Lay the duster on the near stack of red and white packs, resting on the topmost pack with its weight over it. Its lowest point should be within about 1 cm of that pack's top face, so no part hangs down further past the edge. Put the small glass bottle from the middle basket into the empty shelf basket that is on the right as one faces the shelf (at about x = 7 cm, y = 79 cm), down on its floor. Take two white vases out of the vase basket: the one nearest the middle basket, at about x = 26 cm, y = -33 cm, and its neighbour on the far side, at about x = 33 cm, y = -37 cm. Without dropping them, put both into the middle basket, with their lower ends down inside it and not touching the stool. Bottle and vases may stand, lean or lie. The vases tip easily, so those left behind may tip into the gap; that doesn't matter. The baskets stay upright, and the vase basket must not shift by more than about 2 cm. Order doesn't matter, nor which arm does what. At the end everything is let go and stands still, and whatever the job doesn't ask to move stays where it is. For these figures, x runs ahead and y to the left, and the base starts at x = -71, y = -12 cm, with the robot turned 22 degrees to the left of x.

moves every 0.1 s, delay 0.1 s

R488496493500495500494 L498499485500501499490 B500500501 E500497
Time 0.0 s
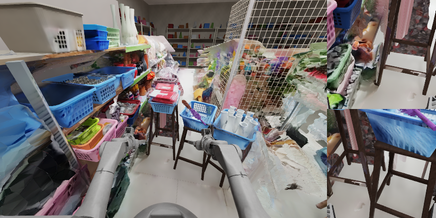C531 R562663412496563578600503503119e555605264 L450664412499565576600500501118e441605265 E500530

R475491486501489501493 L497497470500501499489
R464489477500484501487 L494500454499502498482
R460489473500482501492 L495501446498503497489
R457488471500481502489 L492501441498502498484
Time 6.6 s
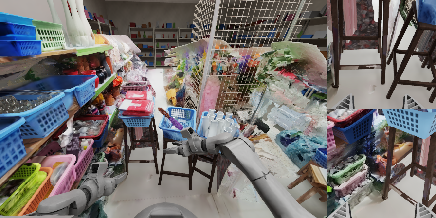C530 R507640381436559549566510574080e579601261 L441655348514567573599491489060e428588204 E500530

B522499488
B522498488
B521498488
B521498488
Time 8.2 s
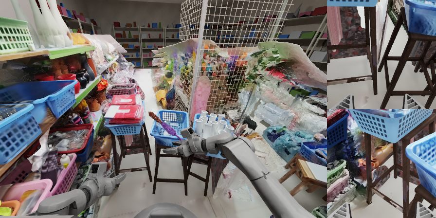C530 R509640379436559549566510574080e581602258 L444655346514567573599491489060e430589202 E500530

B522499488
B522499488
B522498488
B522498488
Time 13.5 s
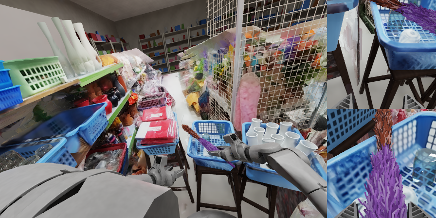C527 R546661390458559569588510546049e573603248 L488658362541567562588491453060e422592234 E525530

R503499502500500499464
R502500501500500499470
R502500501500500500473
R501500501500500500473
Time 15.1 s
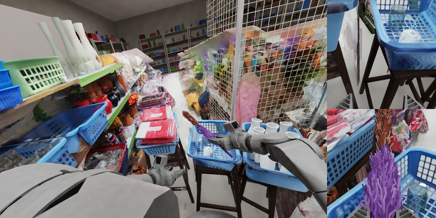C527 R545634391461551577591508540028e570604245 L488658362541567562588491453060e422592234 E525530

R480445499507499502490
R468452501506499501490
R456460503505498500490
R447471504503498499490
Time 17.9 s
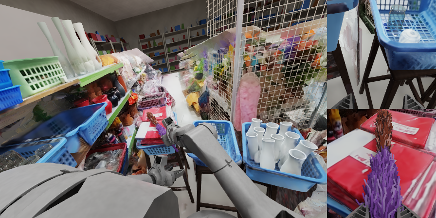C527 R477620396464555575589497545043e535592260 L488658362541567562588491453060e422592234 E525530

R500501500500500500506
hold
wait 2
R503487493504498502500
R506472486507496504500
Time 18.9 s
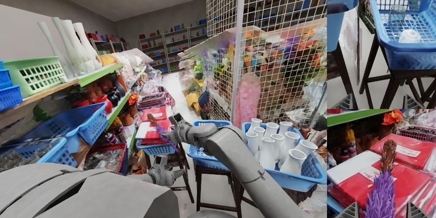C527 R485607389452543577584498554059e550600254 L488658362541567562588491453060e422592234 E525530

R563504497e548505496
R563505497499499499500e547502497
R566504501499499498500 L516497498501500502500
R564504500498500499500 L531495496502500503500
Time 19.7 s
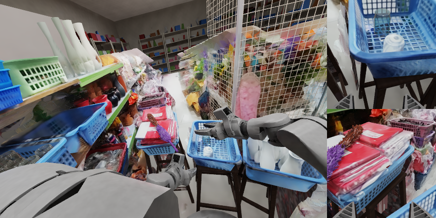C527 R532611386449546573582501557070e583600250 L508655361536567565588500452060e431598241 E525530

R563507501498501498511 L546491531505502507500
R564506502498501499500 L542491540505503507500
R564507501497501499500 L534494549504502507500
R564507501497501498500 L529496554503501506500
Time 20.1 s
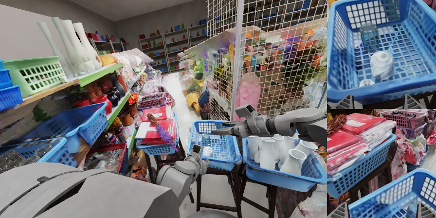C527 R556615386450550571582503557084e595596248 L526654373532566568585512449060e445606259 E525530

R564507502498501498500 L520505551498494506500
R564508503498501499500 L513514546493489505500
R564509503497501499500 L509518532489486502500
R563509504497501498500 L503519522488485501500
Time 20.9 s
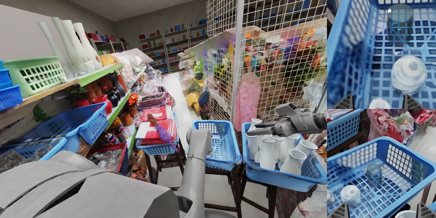C527 R602629386452559565583506556084e610584252 L529668397505583556596511475060e481601286 E525530

R526521508497501497500 L501511502493491499500e512491516
R513519509498501497500 L502507503495493499500
R504510506 L500503503498496499500
R503500504 L502499502
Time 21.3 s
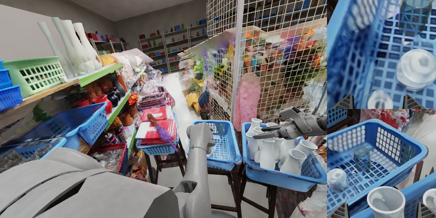C527 R611638387455563563584506554084e610581258 L528673397499588548599508487060e486597291 E525530

R502498502
R502499501
R502499501
R502499501
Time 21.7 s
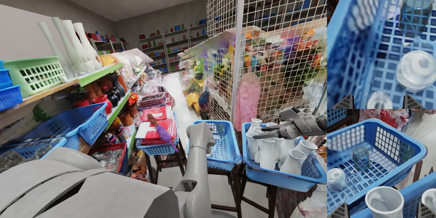C527 R611638388455563563584505554084e610581259 L529673397499588548599508487060e487597292 E525530

R501498501
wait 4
R499503504 L500506501498500501500
R496508508 L499512503495500503500
R493511510 L499514504493501503500
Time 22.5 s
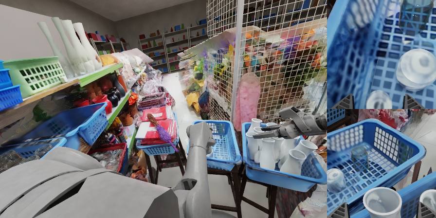C527 R611639390456563563584505554084e609581261 L528676397498590544599509487060e486596295 E525530

R492511509 L501514505493502502500e493489532
R492510509 L499512503493502502500e489490530
R492510509 L492509504495502503500
R492510510 L496507503496501501500
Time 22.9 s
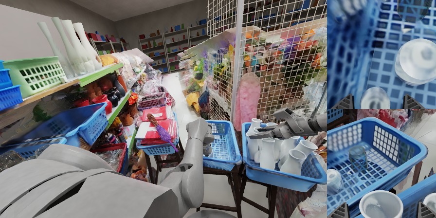C527 R609643393456563563584505554084e606581264 L529681398497593537598509484060e485592304 E525530

R492510510 L498508500495500500500
R492510509 L500507500496500500500
R493509508 L501506501496501500500e491492518
R494507506 L501508501496501500500e489491520
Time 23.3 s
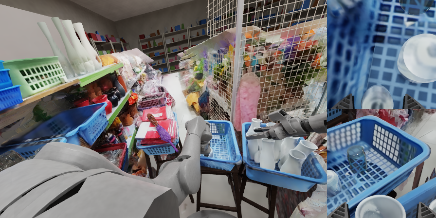C527 R607646397456563563584505554084e603580269 L530684397498595531598507483060e485589310 E525530

R494506505 L493508504497500501500
R495506504 L496507503497500501500
R495506504 L499507501497501500500
R497504502500499500492 L500503502498501500492
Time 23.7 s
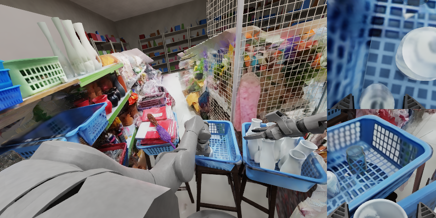C527 R605648399456563563584505554084e601579272 L530688397499597525598506482060e482585317 E525530

R498503501500499500492 L498501502499500500492
R498502499500499500484 L499499502500500500484
R497502499500499500484 L499500501500500500484
R497502498499499500484 L499500500500500500484
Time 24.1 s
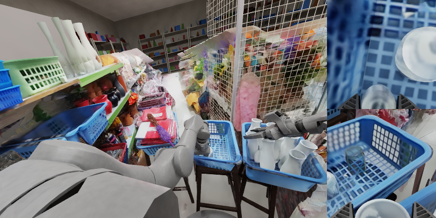C527 R605649400456563564584504554072e600578273 L529688398499597524598506482043e482583319 E525530

R497502498499499500492 L499500500500500500484
R499502499500500500492 L499500500500500501492
R500502499500500500492 L499501499500500501492
L499500501500500500492
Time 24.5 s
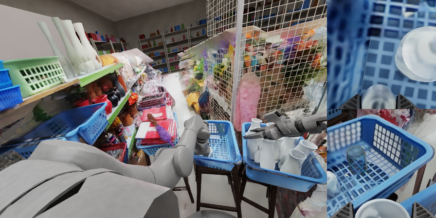C527 R605649399455563563584504555072e601579273 L529689398498597524598506482042e482584319 E525530

hold
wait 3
R497485500 L501484503504500501490
R493470502 L502469505507499502490
R491452505501501501490 L507459508510499501490
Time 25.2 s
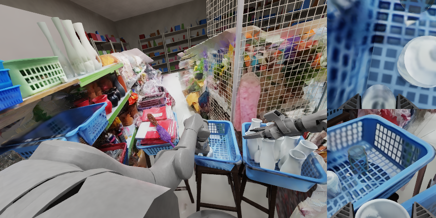C527 R604646399455564563583505555072e602579272 L529684400497596528598508483042e483585317 E525530

R491445506 L508453514512499501490
R490441506502503502490 L508453522514497499490
R489437507503503502490 L508455528514497497490
R485440509505506502490 L507459537515496494490
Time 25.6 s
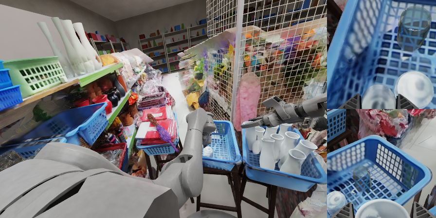C527 R600625401456563564585505553072e605578269 L532665408497589545599510488042e486589309 E525530

R482443512506510503490 L506462543515496491490
R470461518505514503490 L500463544515496489490
R461477524504517503490 L497462544515496488490
R452488528503518503490 L488459538514495489490e474509501
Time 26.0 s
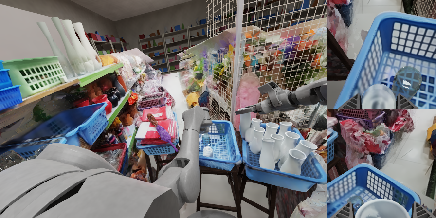C527 R591605409470556577594504534072e596582271 L534647427506576565600496495042e481592307 E525530

R452494530502518503490 L480456531513495489490e472510499
R454501530502518502490 L466456523512495492490
R457506529502518502490 L463457515511495494490
R464522524499518502490 L461459506509495496490
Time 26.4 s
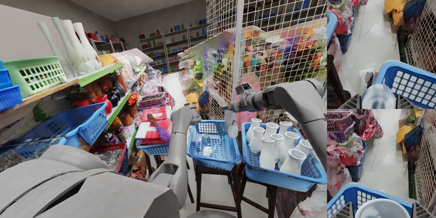C527 R578606420490554583599503510072e573586277 L525630437510564576599485499042e474595306 E525530

R472533521497518502490 L459460501509494498490
R484545515495515503490 L457463496508494500490
R491552510495511503490 L456465494507494501490
R499555507495510501490e492491506 L455466493506494501490
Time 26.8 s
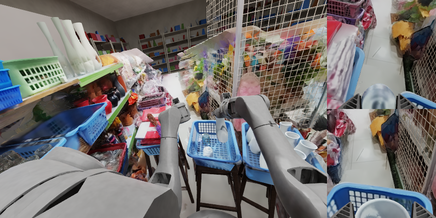C527 R570622428508559580599504487072e551582281 L508613438505553584598482506042e468599301 E525530

R500552506496509501490e499490508 L456466492506493501490
R503541507497507501490 L455466492506493501490
R502533507498505501490 L454467493506493500490
R502521507500504501490 L454467493506492500490
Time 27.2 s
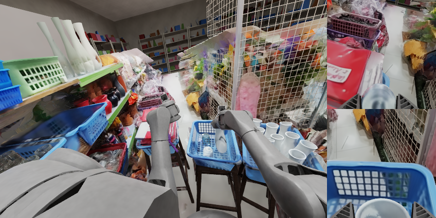C527 R570644429516565575597504476071e549578283 L489598435495545589597482514042e465601297 E525530

R502513506 L455467493506492500490
R502503505e509498504 L454468494506492499490
R502500502e511501502 L453468494506492499490
R504500500499501500522 L453469493506492498490
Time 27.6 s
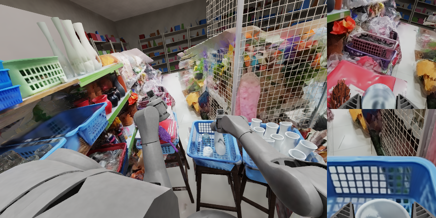C527 R570649430517564575596505473071e549576285 L470585433485537592595479524042e463602296 E525530

R505500500499501500522 L453468494507491497490
R501499501500500500516 L453467495507491497490
R500497501 L452467495507491497490
R498487490e508517488 L452467495508491496490
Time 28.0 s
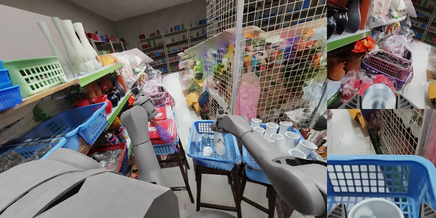C527 R571649431518564574596505473091e551578284 L447571431473529592589472535042e461602296 E525530

R494480477e508528478 L452468495508491496490
R503475467 L452470495508491496490
R507472463498499500500 L451471495508491495490
R526481466498498500500 L449473495508491494490
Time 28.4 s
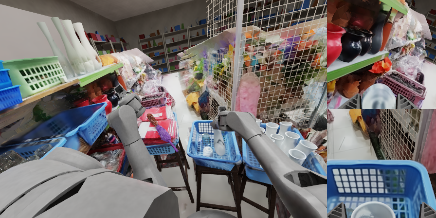C527 R570637420517565574596505473091e555586277 L426560428461522590582463544042e460601298 E525530

R544490470498497499500 L449474494508490494490
R555497474498497499492 L449478493507490494490
R556499477498497499492e547509489 L447482493507490494490
R558501479498497499490e550505490 L447486493507489493490
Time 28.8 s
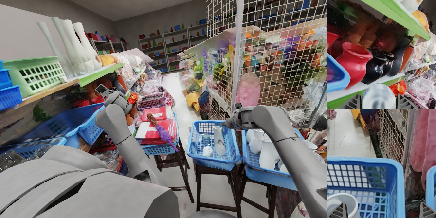C527 R585634411514566574597505478085e564591272 L406553426451518585573454551042e460599302 E525530

R563499481498497498500 L446489492506489493490e505492516
R563498483497497498500 L445493491506489492490e506491517
R561500484497497499500 L446496491507489491490
R557504487495498499500 L446501490506488491490
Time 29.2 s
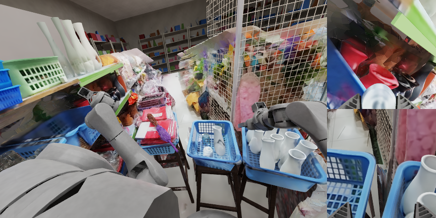C527 R607635403510569572599503483078e583591268 L383550422440517578558442557042e460597307 E525530

R552508490494499499500 L445503490505488491490
R534512497494499500500e530478508 L444506490505488490490
R523513503494499500500e521477514 L444509489504488489490e500482525
R517504505497500499500 L447516490502489488490e499477529
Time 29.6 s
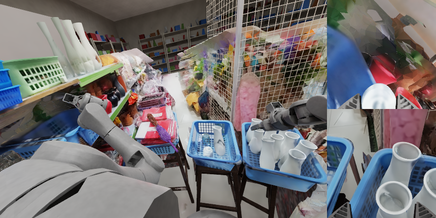C527 R622641400507575565599502486078e595585269 L360554417430521568539432562042e459592314 E525530

R509496504 L451519493501491487490
R503497502 L460529494497495485490
R501498501 L468539494492498484490
R501498502 L476543497491500485490
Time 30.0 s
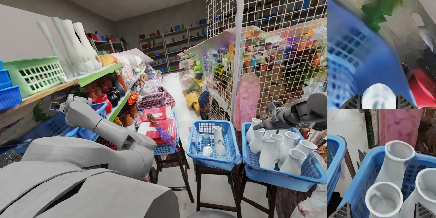C527 R625642400508576564599502486078e598582271 L339569412429541557515430570042e455581326 E525530

R501499502e507496500 L479545496491501485490e482469522
Re508495499 L484541495492501488490e485473518
R505497500 L489532498494501490490
L492525498496501493490
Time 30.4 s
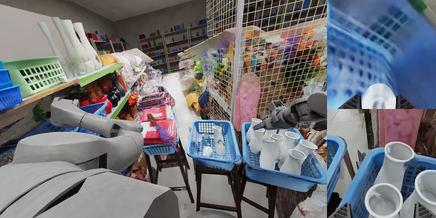C527 R626641401508576564599501486078e599581271 L332584410437558552504436577042e449573332 E525530

L494519496497501495490
L498510498498501497490
L500504499e500495503
hold
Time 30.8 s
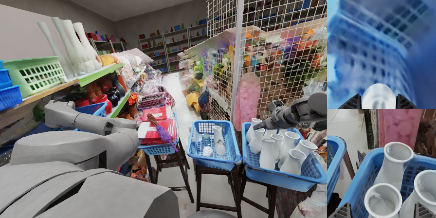C527 R626641400508576564599501486078e600581271 L330591409441564550501439579042e445570333 E525530

L502500502
L502501502
L501501501
hold
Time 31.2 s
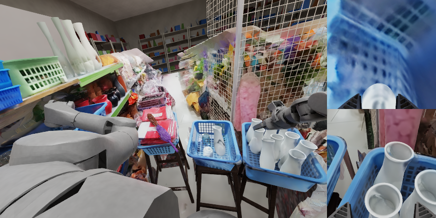C527 R625641401508576564599501486078e600581271 L330591409442564550501439579042e445569334 E525530

hold
hold
hold
R502510508 L500500500500500500519
R503520517 L500500500500500500519
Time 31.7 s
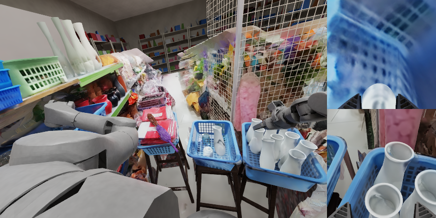C527 R625642401508576564599501486078e599581271 L330591409442564550501439579044e445569334 E525530

R505522520 L500500500500500500513
R505520521
R504516517 L504486503502499504500
R503511514 L509473507505499507500e520503502
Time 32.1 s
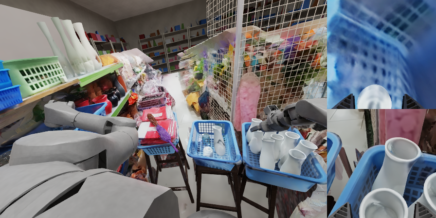C527 R627652409508576564599501486078e596577277 L331589410441562551502438579058e447570333 E525530

R502505508500500500492 L514461509507499510500e527508500
R500500503500500500492 L517454510509499512500
R500499500500500499484 L520453509510500514500
R500500500500500499484 L523454508510500515500
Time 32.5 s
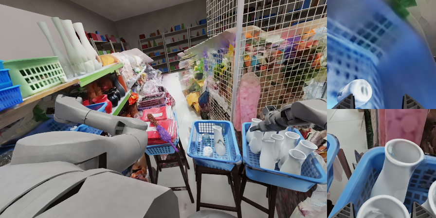C527 R627653411508576564599502486071e594575280 L336574413432548556511432572058e455574332 E525530

R501503498499500500484 L531460508507502515500
R501504497499500500492 L537466508505505514500
R500500499500500500492 L543476509502507512500
R500500500500500500492 L547482511499509511500
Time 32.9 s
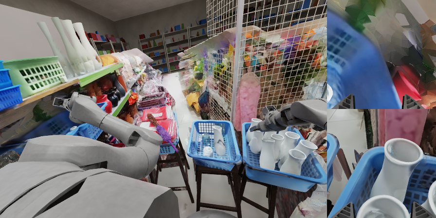C527 R627653411508576564599501486070e594575280 L349557417428528563529429564058e463583325 E525530

R501502499 L550487513497510511500
L551492513496511510500
L551494513495511509500
L550495513495511509500
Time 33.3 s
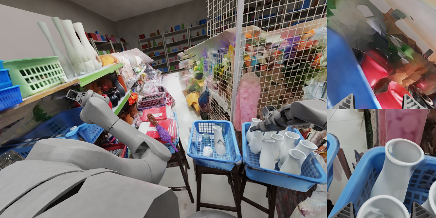C527 R627653411508576564599501486070e594575280 L372550423435519574550438560058e467589317 E525530

L546496512495510508500
L540498510496509507500
L531498508497507506500e490508490
L525499506497506505500e489507492
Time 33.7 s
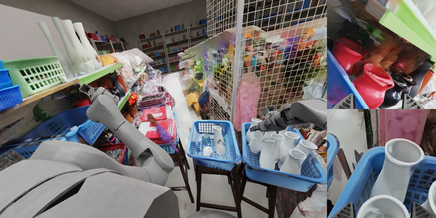C527 R627653411508576564599501486070e594575280 L388548428443517580562446556058e467592314 E525530

L512500502498503503500
L504500500
hold
L502498500
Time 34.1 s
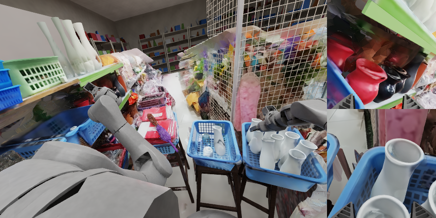C527 R627653411508576564599501486070e594575280 L392548429445517582566449555058e465593312 E525530

L502498500
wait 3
R499484500
R498469500
R496453502502499500490
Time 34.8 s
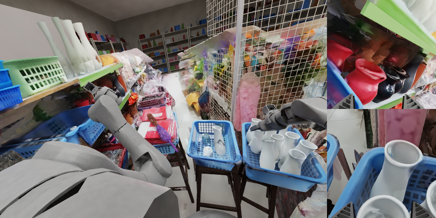C527 R627648410509577564599501485070e596574280 L392548429445517582566449555058e465593312 E525530

R496445502502498500490
R495442501503496500490
R494440500505494499490
R488442496508490499490
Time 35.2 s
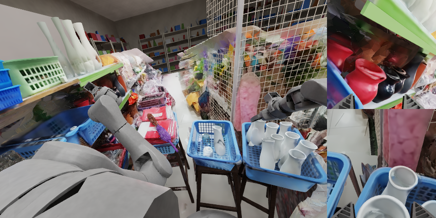C527 R625627410506574567600501491070e602573277 L392548429445517582566449555058e465593312 E525530

R480447492509486500490
R467466485507485500490
R456479483505486500490
R446490481503487501490
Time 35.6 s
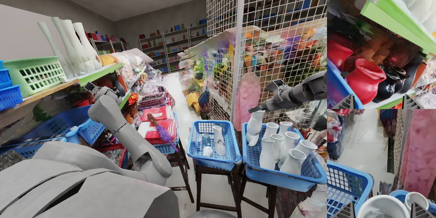C527 R612610406492566574599501511070e609573270 L392548429445517582566449555058e465593312 E525530

R445494481502488501490e509506482
R443499482501488501490e508504485
R446501483501489499490
R444502484501490500490
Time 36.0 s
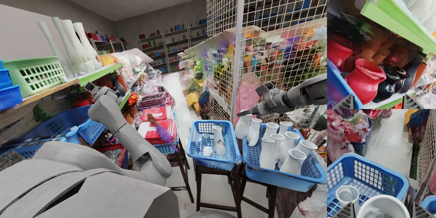C527 R593608400481565574597501524070e611576264 L392548429445517582566449555058e465593312 E525530

R440507482499489500490
R439512483498489500490e498503498
R440513485498489500490e499501500
R453519494498492499490
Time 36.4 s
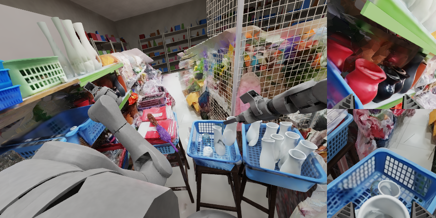C527 R570612393470566569592502538070e609578263 L392548429445517582566449555058e465593312 E525530

R460529500497493498490
R475542506495496497490
R488547510495499498490
R494548510496500498490e490502508
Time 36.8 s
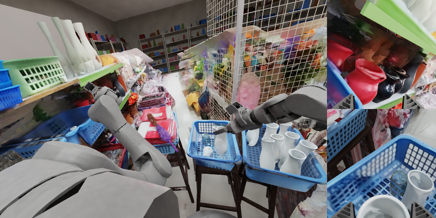C527 R558628393468571562589501545070e605580267 L392548429445517582566449555058e465593312 E525530

R493548508496499498490e490503507
R496539508
R495533507499500500490
R495525503
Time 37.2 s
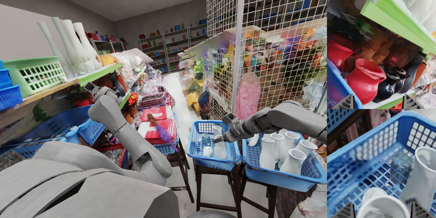C527 R557646396470575559589501545070e601581269 L392548429445517582566449555058e465593312 E525530

R494520500498500500490
R495511500
R495503500
R497500500
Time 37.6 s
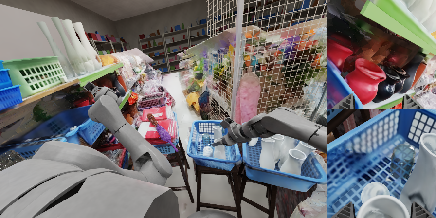C527 R557653397470576557590502544070e598582270 L392548429445517582566449555058e465593312 E525530

R498500499
R497500499
R497500500
R498500500
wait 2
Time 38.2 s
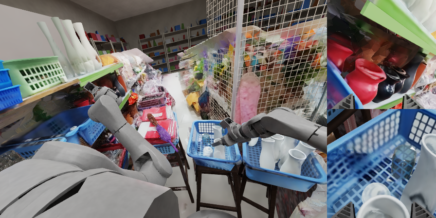C527 R556653397470576557589502545070e598582270 L392548429445517582566449555058e465593312 E525530

hold
R499500500500500500523
R500500500500500500523
R500500500500500500517
hold
